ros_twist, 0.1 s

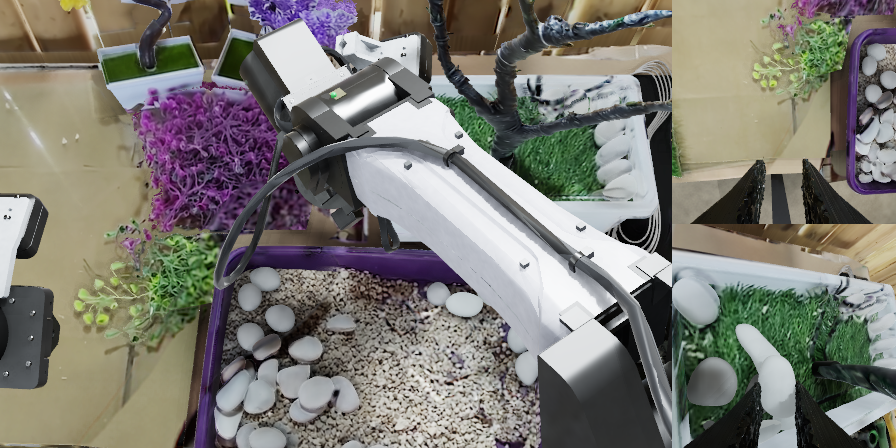R 430 -82 140, 51 -48 -71, -14 -86 48, 22. L 251 234 169, 36 -12 -93, -8 -99 10, 26. Camera 36 6 762, 46 0 -89, 0 -100 0

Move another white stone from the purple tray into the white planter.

right_twist: {linear: {x: -0.003, y: -0.008, z: -0.005}, angular: {x: -0.01, y: 0.06, z: -0.02}}
right_gripper: {position: 0.000}
left_twist: {linear: {x: 0.000, y: 0.000, z: 0.000}, angular: {x: 0.00, y: 0.00, z: 0.00}}
left_gripper: {position: 0.026}
